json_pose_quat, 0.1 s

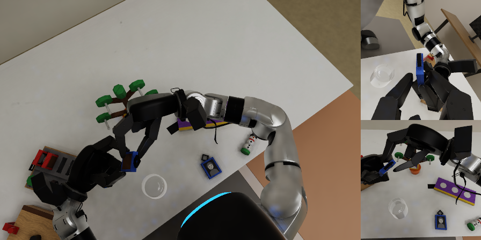R 265 62 223, -48 73 -49, 46 68 57, 27, tips -4 80 145, 1 125 143, -47 55 75. L 264 83 206, -59 -70 40, 79 -61 9, 43, tips 13 76 135, 14 136 133, 55 59 66. Camera 116 21 765, 28 -17 -95, -54 -84 -1
{"right": {"position": [0.265, 0.062, 0.223], "rotation": [0.333, -0.121, -0.854, -0.382], "gripper": 0.027, "thumb": [-0.004, 0.080, 0.145], "index": [0.001, 0.125, 0.143], "middle": [-0.047, 0.055, 0.075]}, "left": {"position": [0.264, 0.083, 0.206], "rotation": [0.390, 0.507, 0.207, -0.741], "gripper": 0.043, "thumb": [0.013, 0.076, 0.135], "index": [0.014, 0.136, 0.133], "middle": [0.055, 0.059, 0.066]}}

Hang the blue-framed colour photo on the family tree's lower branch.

{"right": {"position": [0.262, 0.063, 0.218], "rotation": [0.338, -0.121, -0.853, -0.378], "gripper": 0.026}, "left": {"rotation": [0.389, 0.507, 0.206, -0.741], "gripper": 0.035}}
